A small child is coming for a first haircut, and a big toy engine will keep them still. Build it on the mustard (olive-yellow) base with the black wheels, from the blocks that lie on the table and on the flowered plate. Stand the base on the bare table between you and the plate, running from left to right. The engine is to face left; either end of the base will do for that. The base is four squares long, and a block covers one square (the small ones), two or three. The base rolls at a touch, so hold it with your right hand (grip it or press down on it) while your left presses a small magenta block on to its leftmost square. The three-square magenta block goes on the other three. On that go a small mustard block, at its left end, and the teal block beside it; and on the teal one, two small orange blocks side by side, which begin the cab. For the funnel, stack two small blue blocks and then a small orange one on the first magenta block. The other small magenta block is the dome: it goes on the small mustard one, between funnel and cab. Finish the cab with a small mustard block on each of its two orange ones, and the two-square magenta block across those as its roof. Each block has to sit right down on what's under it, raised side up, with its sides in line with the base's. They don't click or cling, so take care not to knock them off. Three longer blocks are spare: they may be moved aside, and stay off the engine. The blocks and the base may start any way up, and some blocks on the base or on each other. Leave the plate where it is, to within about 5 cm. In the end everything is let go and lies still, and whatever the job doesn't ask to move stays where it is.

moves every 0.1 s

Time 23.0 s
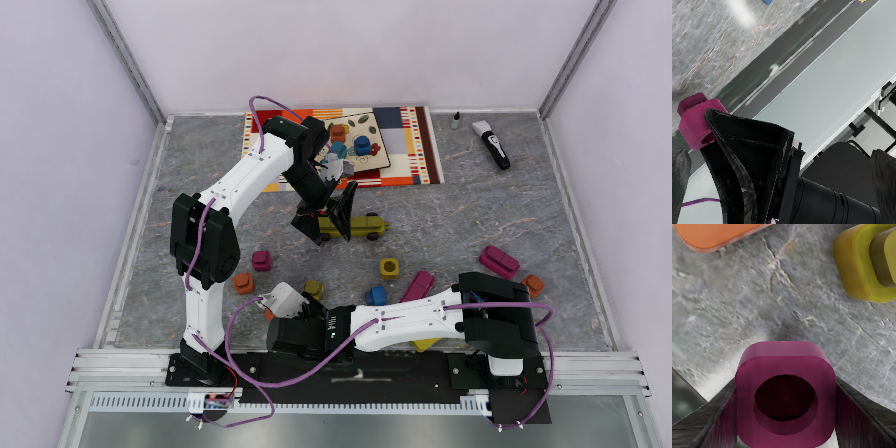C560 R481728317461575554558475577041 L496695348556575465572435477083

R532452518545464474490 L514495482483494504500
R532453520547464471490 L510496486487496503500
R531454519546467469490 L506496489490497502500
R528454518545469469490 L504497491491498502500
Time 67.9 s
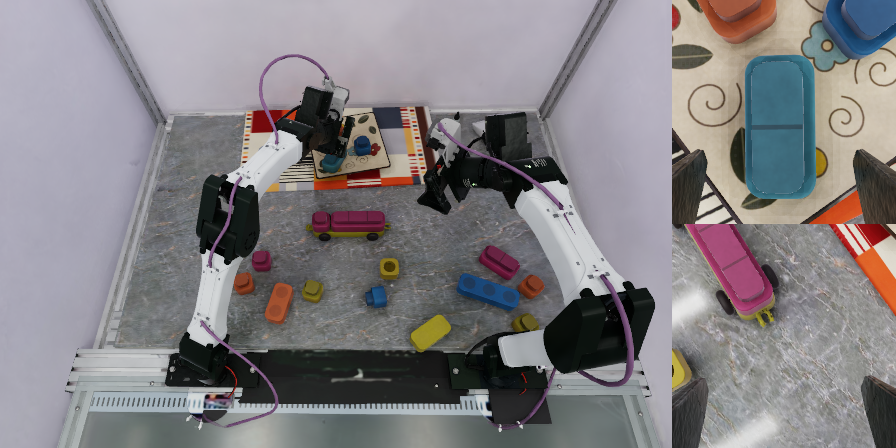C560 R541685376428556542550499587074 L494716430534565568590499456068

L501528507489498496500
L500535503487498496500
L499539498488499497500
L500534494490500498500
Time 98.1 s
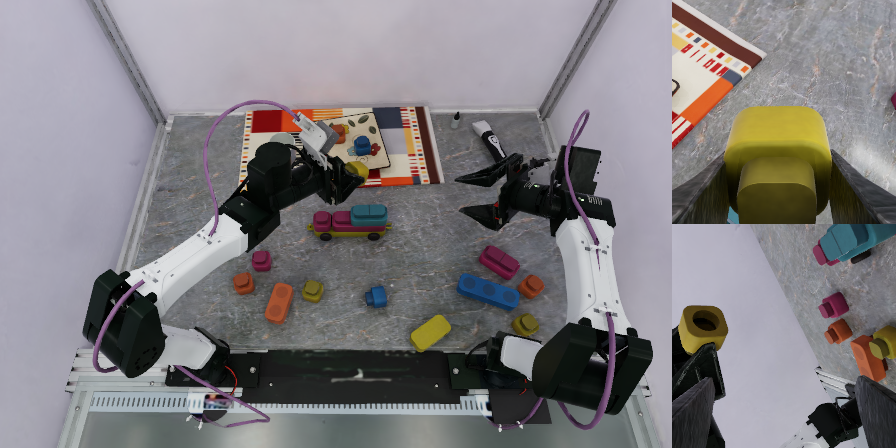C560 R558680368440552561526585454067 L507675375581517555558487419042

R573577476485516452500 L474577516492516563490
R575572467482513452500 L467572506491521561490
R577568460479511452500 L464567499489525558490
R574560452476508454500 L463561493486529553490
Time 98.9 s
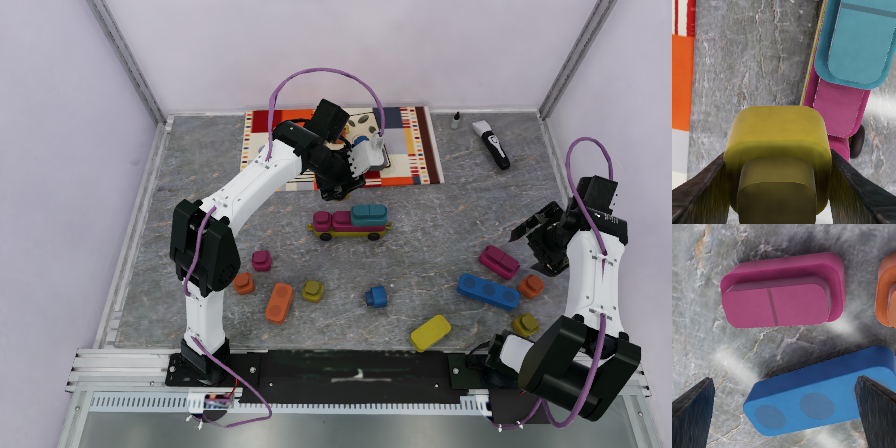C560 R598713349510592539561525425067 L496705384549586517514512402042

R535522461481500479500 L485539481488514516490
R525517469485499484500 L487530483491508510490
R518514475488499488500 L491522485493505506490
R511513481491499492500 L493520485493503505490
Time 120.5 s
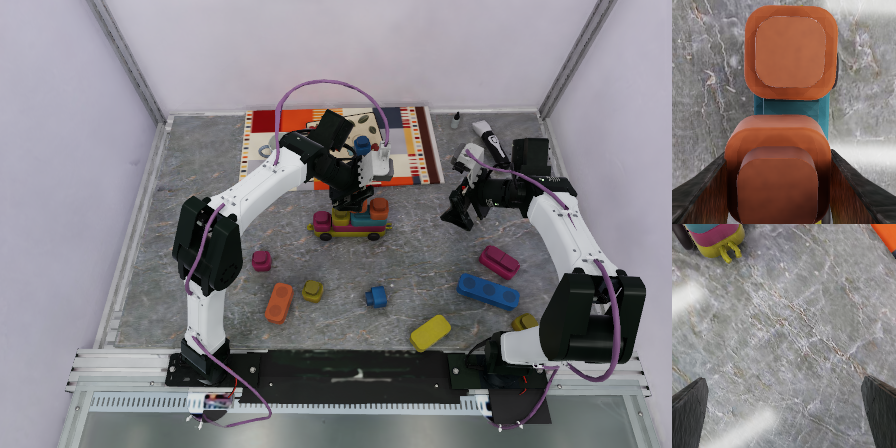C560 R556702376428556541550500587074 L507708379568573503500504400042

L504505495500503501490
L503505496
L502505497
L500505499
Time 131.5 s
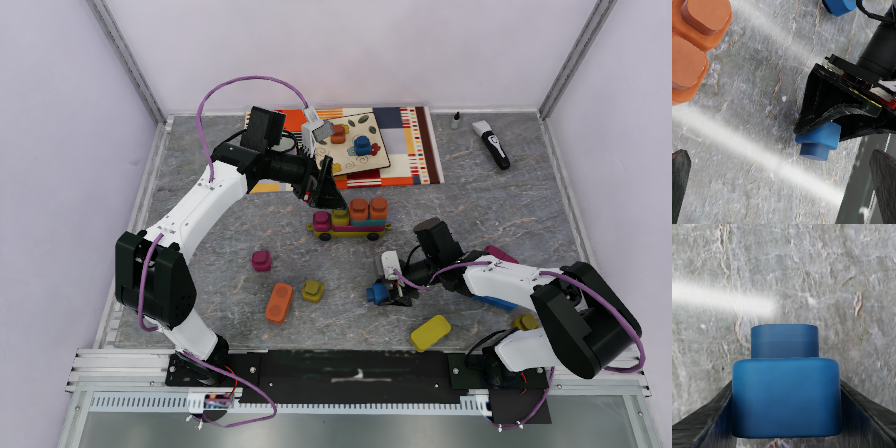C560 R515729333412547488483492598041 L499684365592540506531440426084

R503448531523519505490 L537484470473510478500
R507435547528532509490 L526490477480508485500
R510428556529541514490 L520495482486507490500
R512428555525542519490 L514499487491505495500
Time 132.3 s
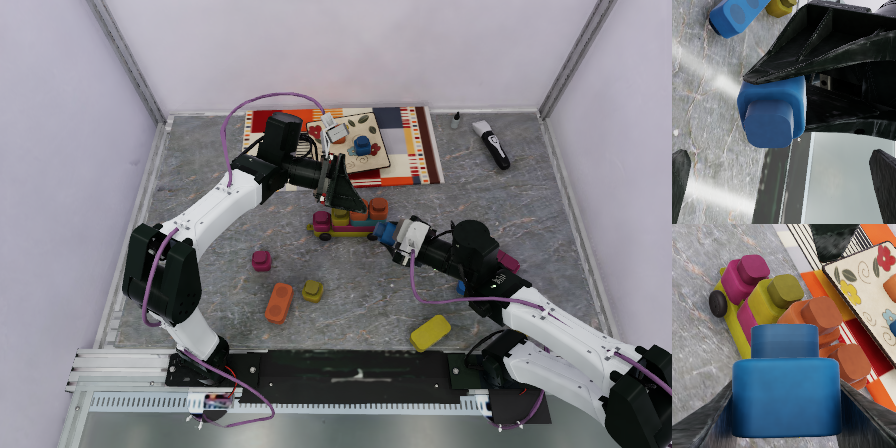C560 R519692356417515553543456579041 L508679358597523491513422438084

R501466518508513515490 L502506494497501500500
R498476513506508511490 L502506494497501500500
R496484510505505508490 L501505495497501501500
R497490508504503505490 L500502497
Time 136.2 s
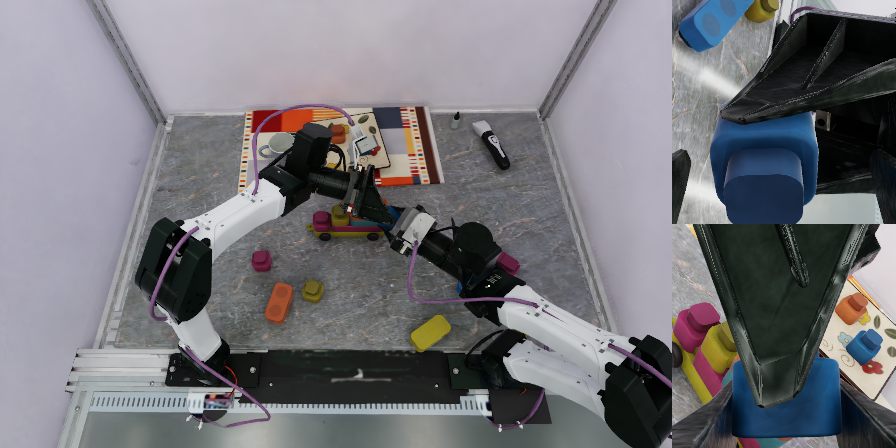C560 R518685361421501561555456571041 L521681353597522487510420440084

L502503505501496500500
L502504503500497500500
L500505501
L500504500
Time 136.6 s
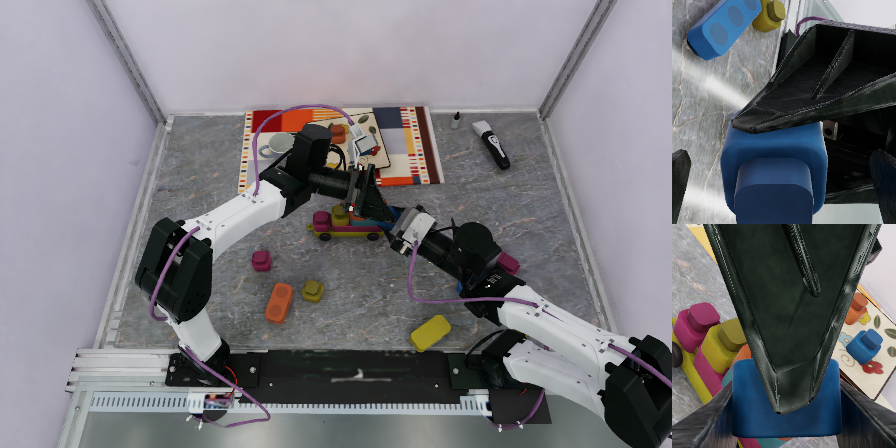C560 R518685361421501561555456571041 L522682354597522490512421440084

hold
hold
hold
hold
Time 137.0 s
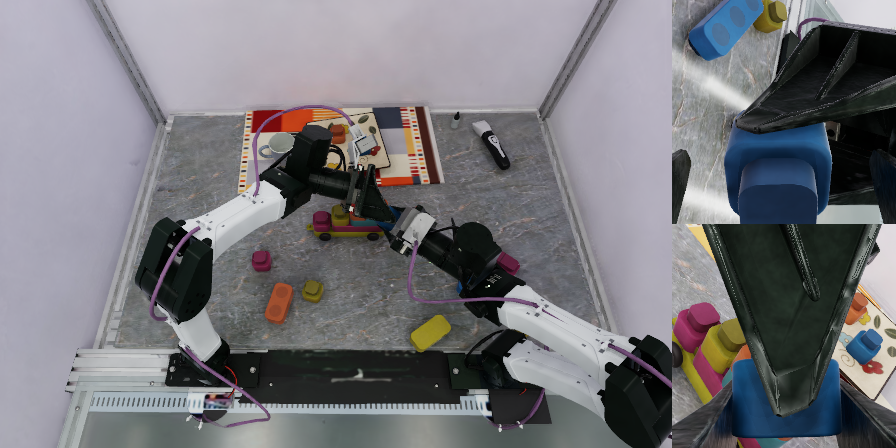C560 R518685361421501561555456571041 L522682354597522490512421441084

L499500499500500500460
L500500499500500500460
L500500499500500500460
L500498499501500500479
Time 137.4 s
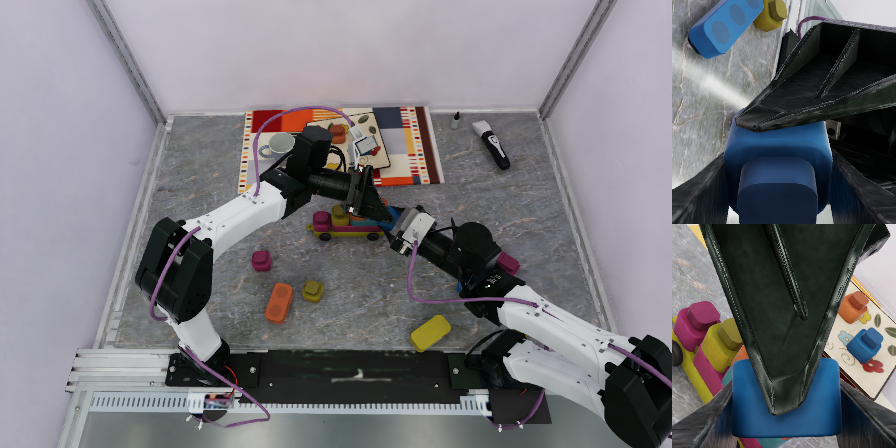C560 R518685361421502562555456571041 L522683354597522490512420441042

L499498500501500500483
L499498500501500500483
L500498500500500500483
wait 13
R500499500500500500527
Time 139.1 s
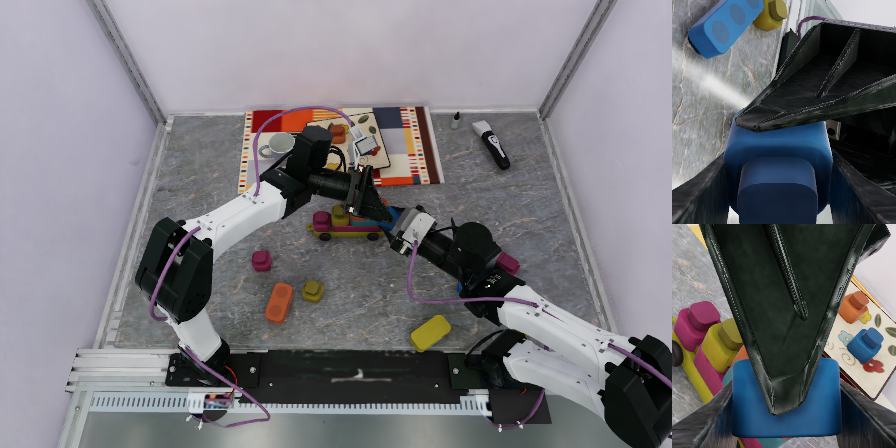C560 R518685361421502562555456571042 L522683354597523490513420441042

R500499500500500500527
R500499500500500500524
L500497501
L500497501
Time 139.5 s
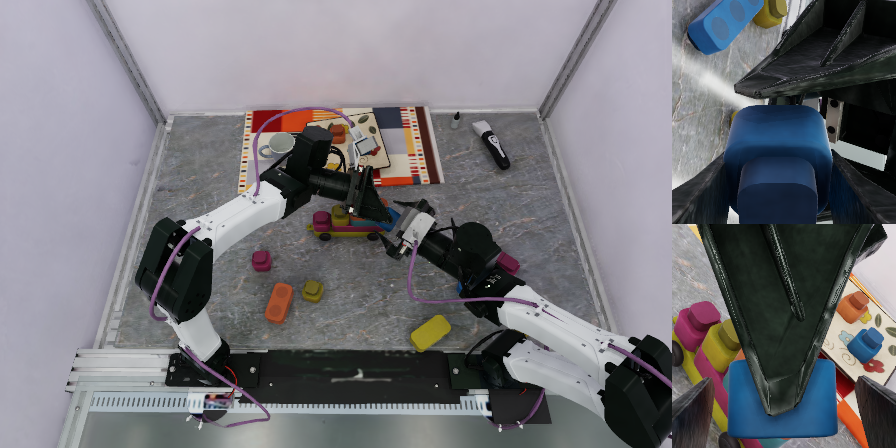C560 R518685361421502562555457571067 L522683354597523490513420442042

L500497501
L500498501
L500498501
L500498501
R504499498 L500498501
R508499497 L500498501
R515498491 L500498501
R520500485 L500498501
R524514480493498495500
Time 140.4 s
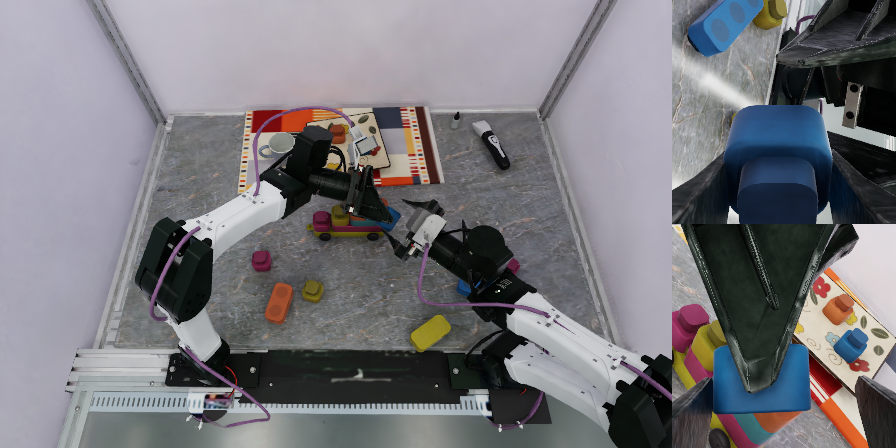C560 R523681359422498563557456569067 L522683354597523490513420441042

R526528477486497490500
R524545486472496484500 L494498504502500500490
R521556493460495480500 L487497507502499501490
R518550500456495481500 L479498516508497505490
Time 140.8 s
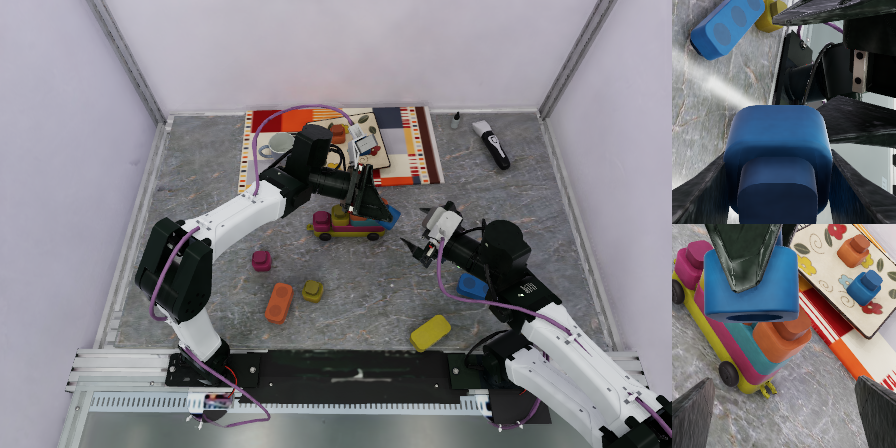C560 R532688357424519563554464576067 L521682355597523491513422439042

R515548500454494484500 L471500522512496508490
R514542495460494489500 L461511533523497519490
R513533492467495493500 L454524539531498529490
R510518491477496497500 L444537538536504540490
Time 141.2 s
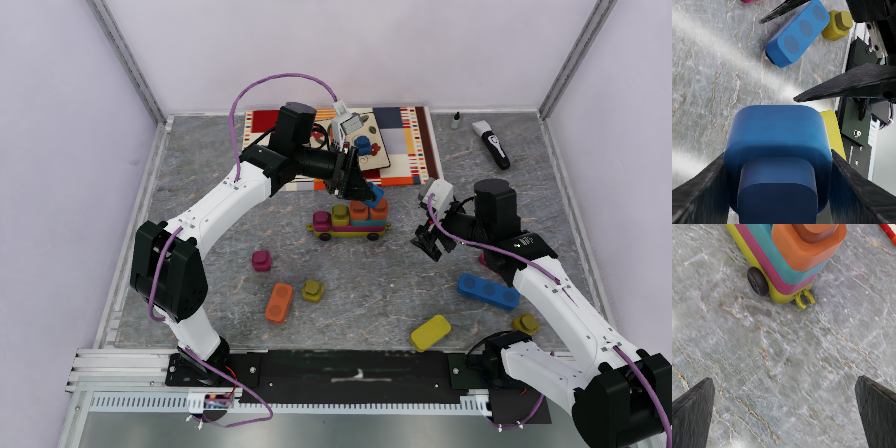C560 R538700361430550550552489585067 L513678367594534504524443421042

R508511493483496499500 L435554534535509549490
R506507493488496500500 L427569526529516556490
R504504494492497501500 L421573518525522560490
R500502493495496502500 L428567510518526556490
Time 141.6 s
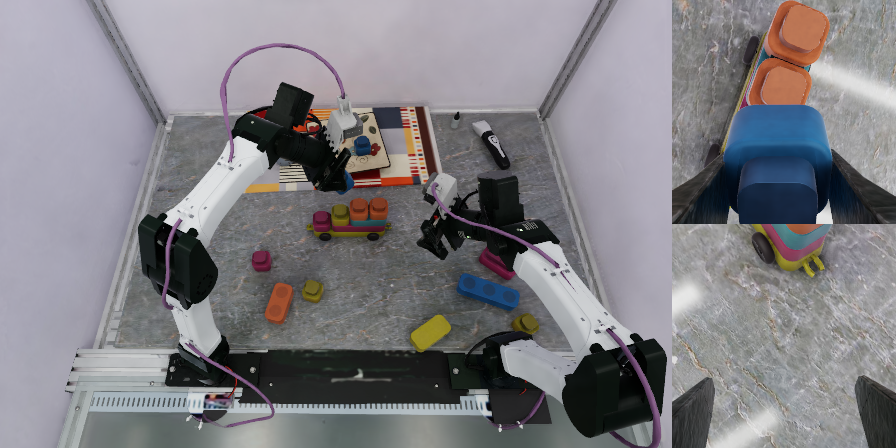C560 R542703360431557545553497585067 L496688379573567515530489405042

R497499494497496502500 L437559506514529550490
R496498495498496502500 L455560502506526540490
R496498496498496502500 L469565499501522532490
R496498496498497502500 L481563495496515523490
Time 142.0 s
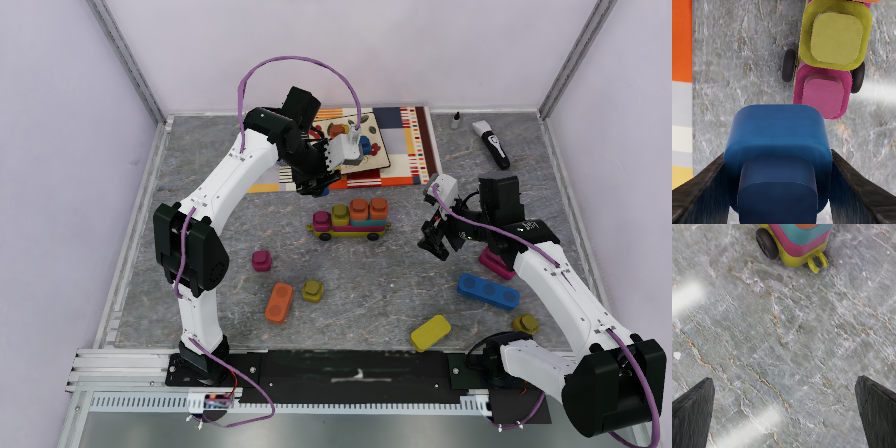C560 R542703360430557544552498585067 L484699383549586513509510401042

R496498497499497502500 L489560490494510517490
R497498497499497502500 L494552487493506512490
R498498498 L497544489493503508490
R499499499 L497536491494502506490
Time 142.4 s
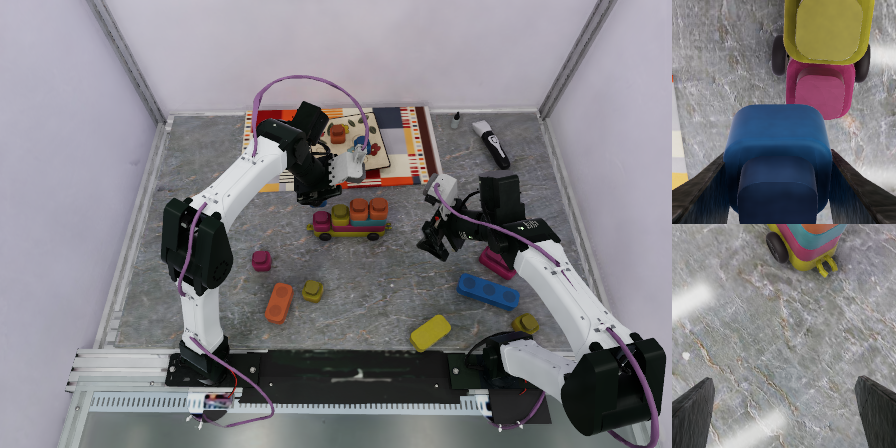C560 R541703359428556542550500587067 L483708382543590510502510401042

L496532492493501505490
L495530490493501506490
L495527489492501506490
L494527489492501506490
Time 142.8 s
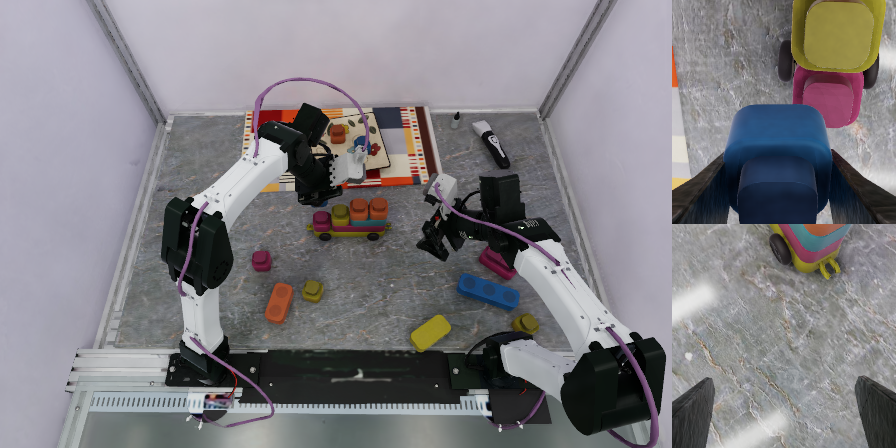C560 R541702359428556541549500587067 L483709383544589511502511401042

L494527488492501506490
L494527488492501506490
L495524489492501505490
L496515492495501504490
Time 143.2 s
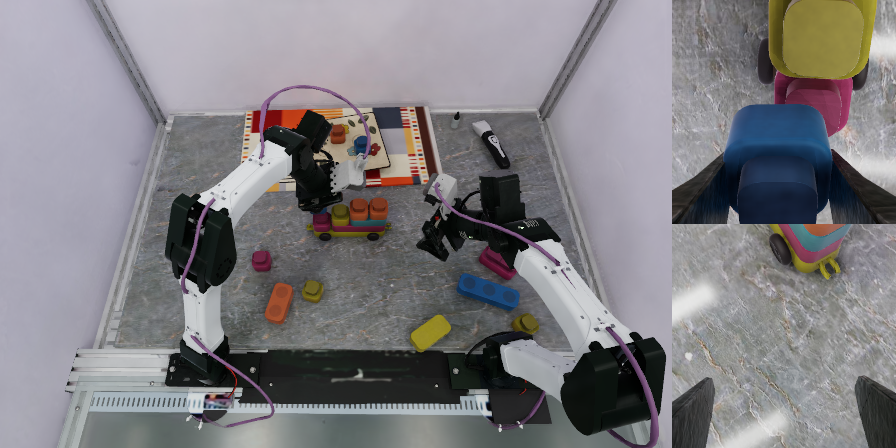C560 R541702359428556541549500587067 L482715381540591506501506400042

L497505494497500502490
L497499495
L498497496
L499497497
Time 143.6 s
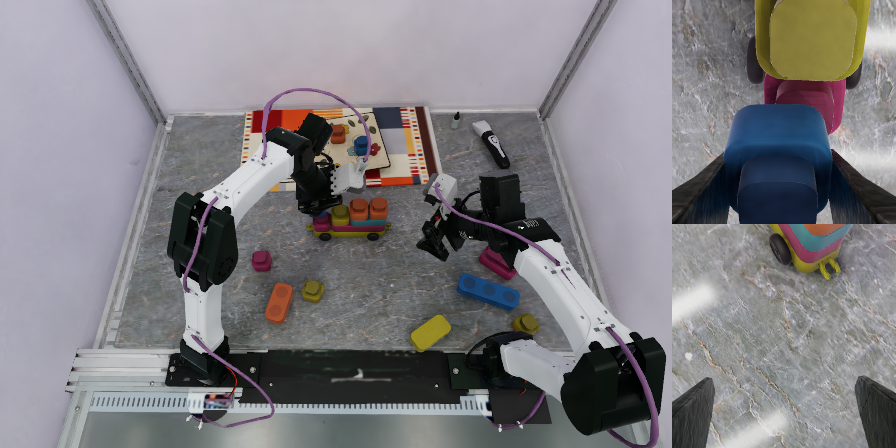C560 R541702359428556541549500587067 L482716381539592504501504400042

L499497498
L500497499
L500497500
L500497500
L500497500
L500497500
L500497500
L500497500
L501497501
L502498499
L504499498501501499490
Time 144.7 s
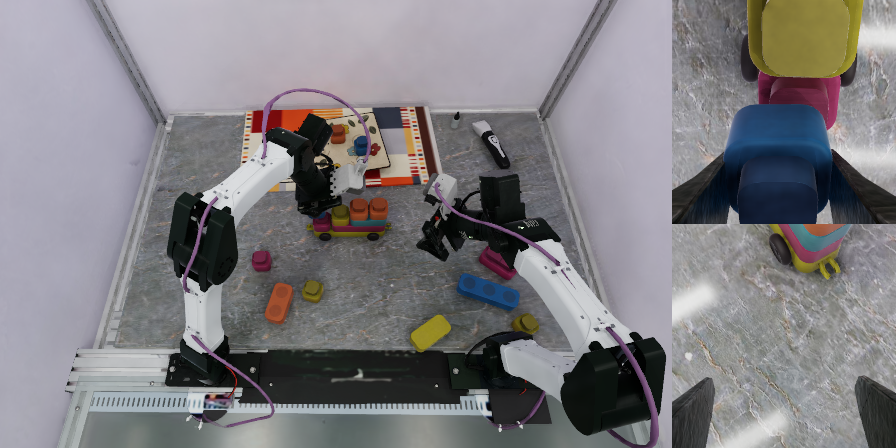C560 R541702359428556541549500587067 L481716380538592503501503400042

L505500496500502499490
L507501496
L508502497500503499490
L508502497
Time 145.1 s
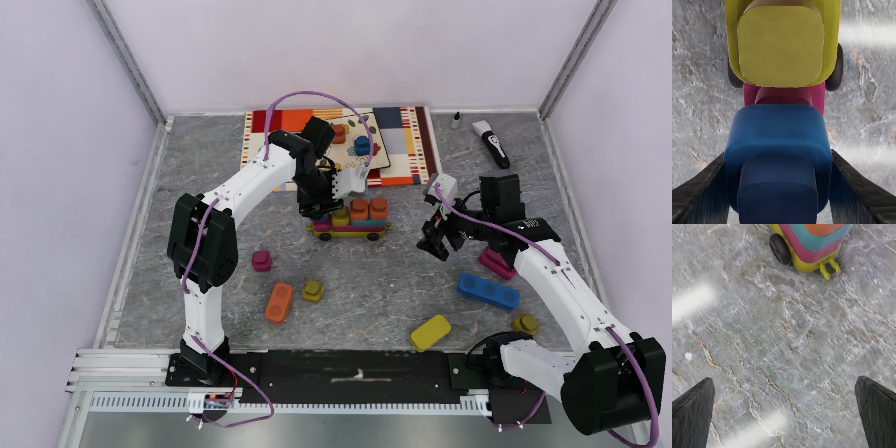C560 R541702359428556541549500587067 L483716378538592502499502400042

L506501499
L504501500
L503501501
L503500501
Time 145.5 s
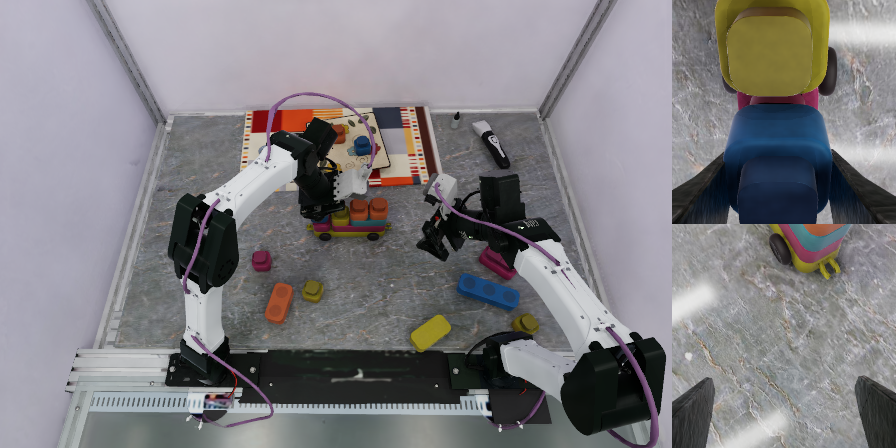C560 R541702359428556541549500587067 L483717377538592501498502400042

L503500502
L503500502
L503500502
L503500501
L502500501
hold
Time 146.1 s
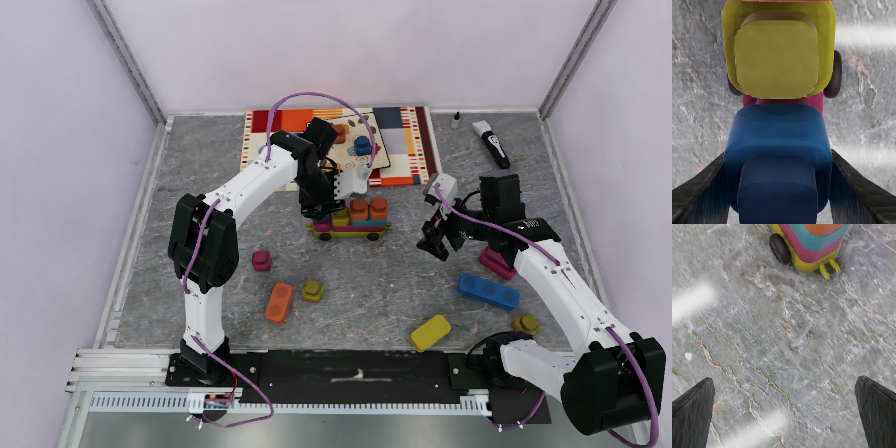C560 R541702359428556541549500587067 L484717378539592502498503400042

hold
hold
L501502499
L501504499
L501506499499500501490
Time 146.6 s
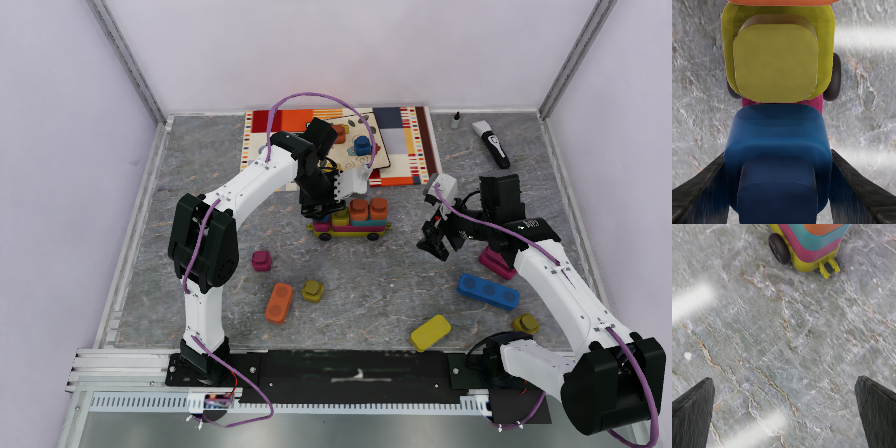C560 R541702359428556541550500587067 L484717378539592502498503400042

L501507500
L501508500498500501490
L500510501
L500512501497500502490
L500515501497500502490
L500516501496500503490
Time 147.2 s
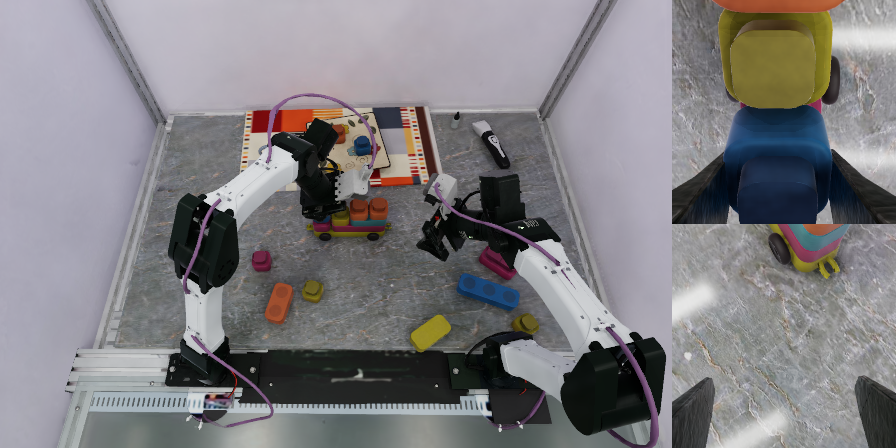C560 R541702359428556541550500587067 L484717378539592502498503400042

L500517501496500503490
L500516501496500503490
L499513501497500502490
L500510501
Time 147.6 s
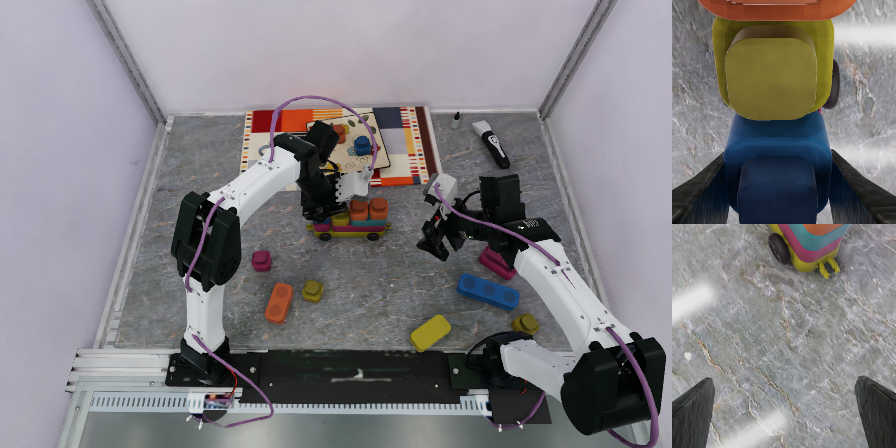C560 R541702359428556541550500587067 L484719378538592500498501400042

L500509501
L500509501
L500509501
L500509501
L500506501
L500502501
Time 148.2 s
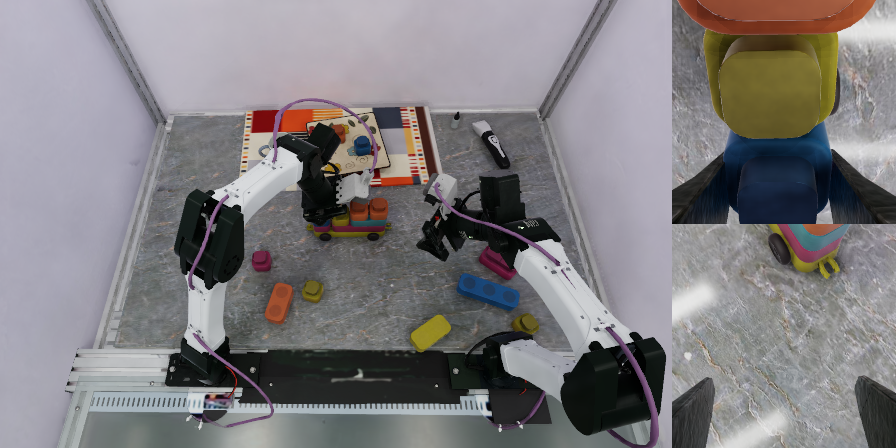C560 R541702359428556541550500587067 L484722377537593498498499400042

L500498501
L500499502
L500498502
L500498502
L500498501
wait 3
R498494502500500499490 L500499501500500500534
R497488504500500499490 L500499501500500500534
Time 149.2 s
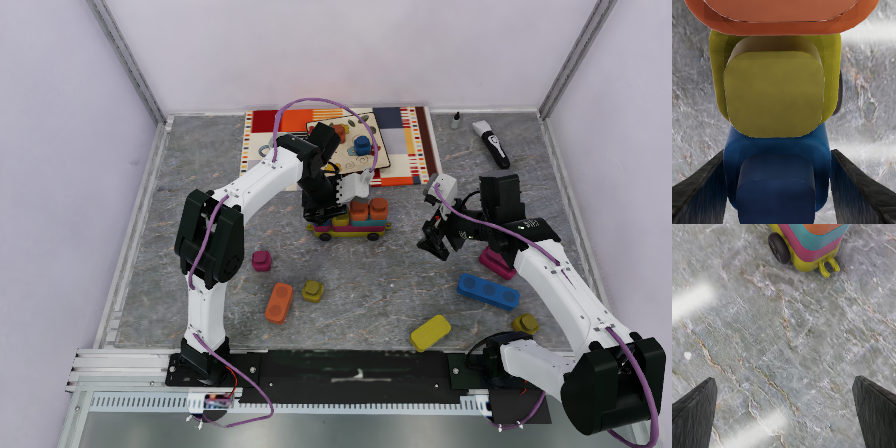C560 R541703359428556541550500587061 L484721378537593499498500400059

R495476519499503499492 L499500500500500500529
R493463533499505498500 L499501499
R488456555499509498500 L498496498501500500500
R484457566497511497500 L499489498502500499500
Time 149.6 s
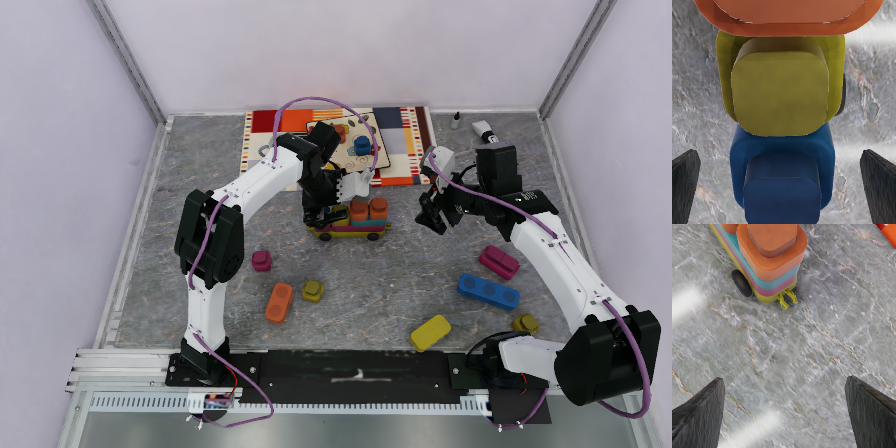C560 R539693372432557546554498584057 L485721378538593499497500400075

R482468576496516496500 L499477498505499497500
R482477581495519496500 L499465499508499496500
R481490584495523496500 L497443500512497489500
R481498586496526497500 L494425500516495484500
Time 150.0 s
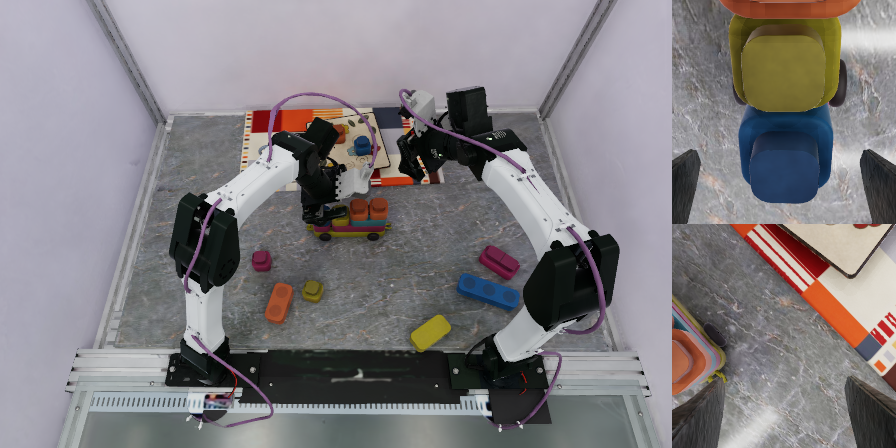C560 R532687399442561554567498574057 L485714379541591504497506400075

R479508586498531498500 L473422499515486472500
R478515586501534499500 L453429498512478462500
R473525579504535502500 L432463496504472460500
R468530576507535504500 L430488497500471461500
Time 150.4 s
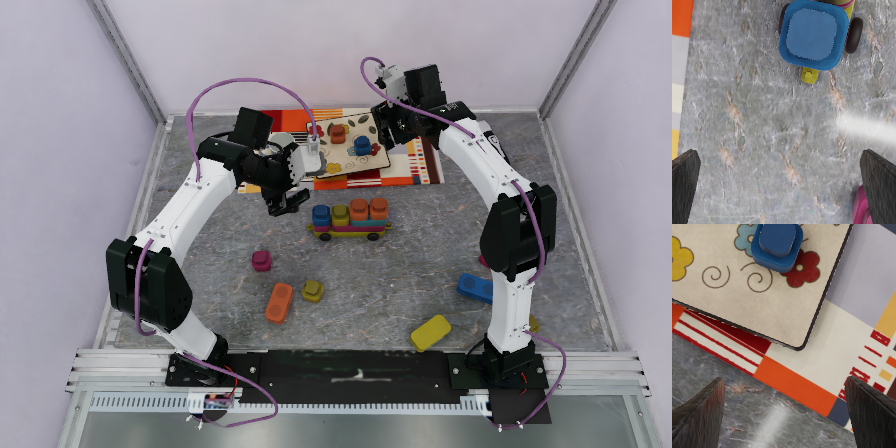C560 R525698425461564566585497553057 L467697377562573527524514404075

R468534561509532506500 L447507495498478468500
R468533550511529507500 L460515493497484474500
R475526535511523506500 L476508494499491481500
R480516528511518506500 L483501495501494486500
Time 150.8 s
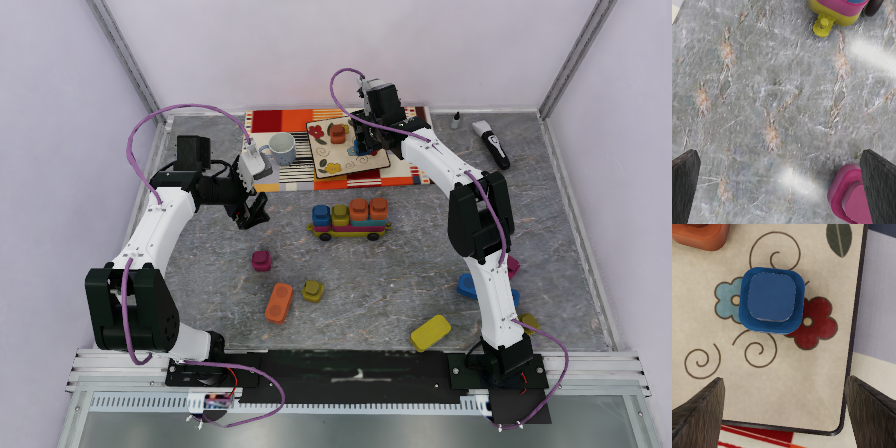C560 R516716436477563574595497532057 L452704374570561537545501411075

R486504522510513506500 L491495496503497491500
R491498519509509505500 L495494497503498494500
R494493515508506504500 L499495496502499496500
R494493511507504503500 L501497497502500497500
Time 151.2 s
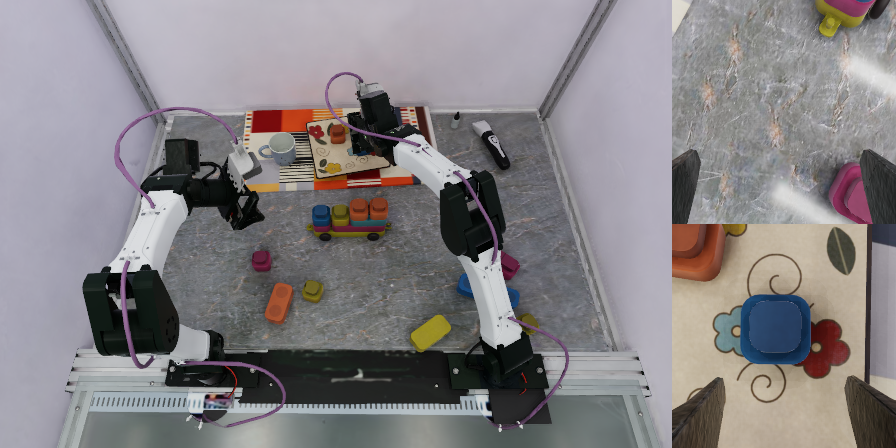C560 R514720440481559578597499525057 L450703374572558539547500412075

R494494508505503502500 L501498497501500497500
R495495506504503501500 L501498496501500497500
R495497504503502500500 L501498497
R495497504503502500500 L501499497
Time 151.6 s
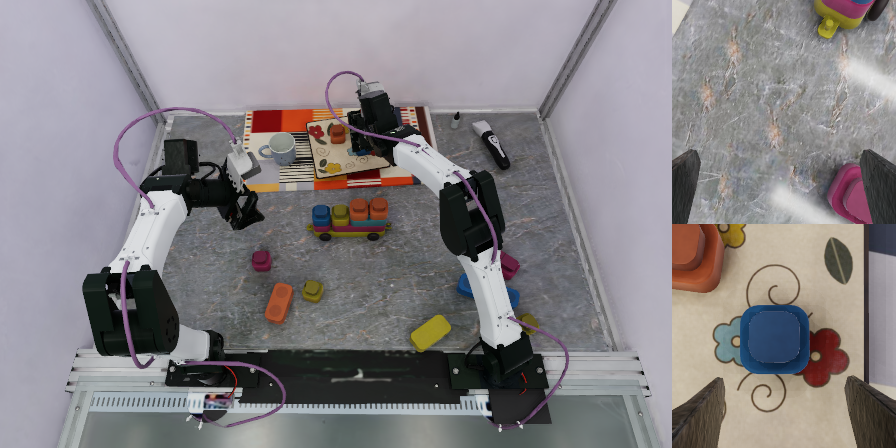C560 R514719440481558579597499523057 L450703374573557539547500412075

R495496504503502501500 L501499497
R495495504503501501500 L501499498
R495494503503501501500 L501498499
R495494502
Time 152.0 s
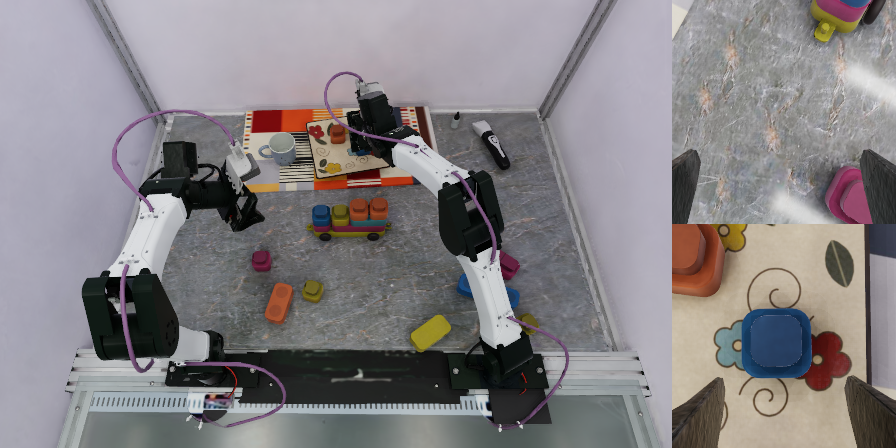C560 R513719441482557580597499523057 L450703373573555540547501412075

R497494502
R498495502
R500496502
R501497502
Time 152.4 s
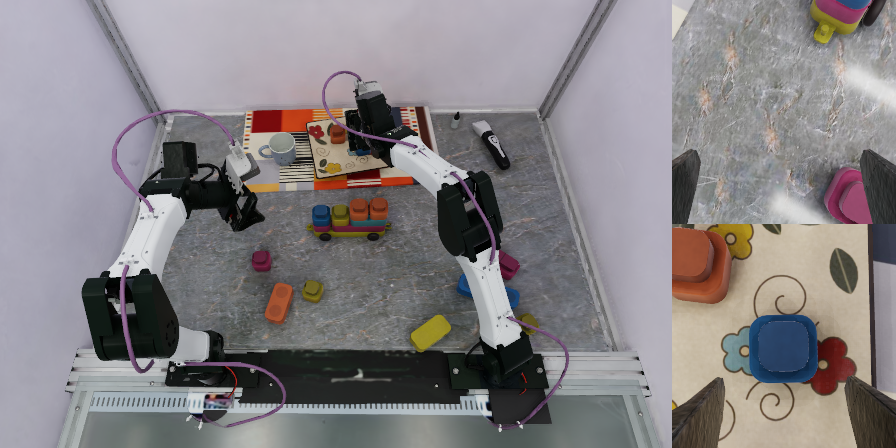C560 R512718441482555581597499522057 L450702373574555540547500412075

hold
hold
hold
R503505504500500500510
